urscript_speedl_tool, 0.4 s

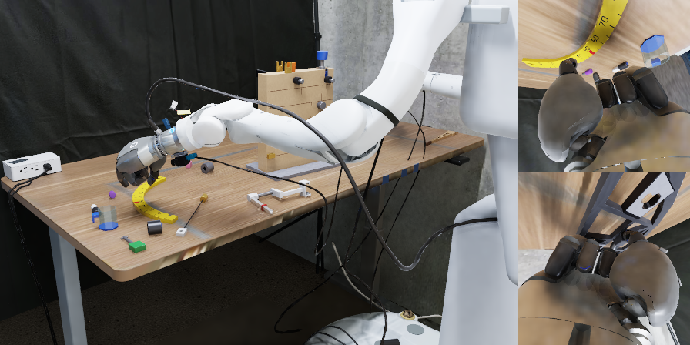R 430 417 1950, -33 86 39, -74 3 -68, 20, tips -77 -149 222, -76 -177 223, -38 -138 130, -17 -140 127, 0 -149 119. L -295 438 1211, -9 94 33, -97 0 -26, 44, tips -59 144 220, -59 199 221, -22 149 125, -2 151 121, 15 158 110. Camera 496, 0 32 95, 100 0 0

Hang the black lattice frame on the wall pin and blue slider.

speedl(in_tool([-0.074, 0.092, -0.152, 0.03, -0.24, -0.61]), a=5) # right
rq_move(255) # right
set_thumb([0.000, 0.000, 0.000]) # right
set_index([0.000, 0.000, 0.000]) # right
set_middle([0.000, 0.000, 0.000]) # right
set_ring([0.000, 0.000, 0.000]) # right
set_little([0.000, 0.000, 0.000]) # right
speedl(in_tool([0.000, 0.000, 0.000, 0.00, 0.00, 0.00]), a=5) # left
rq_move(129) # left
set_thumb([0.000, 0.000, 0.000]) # left
set_index([0.000, 0.000, 0.000]) # left
set_middle([0.000, 0.000, 0.000]) # left
set_ring([0.000, 0.000, 0.000]) # left
set_little([0.000, 0.000, 0.000]) # left
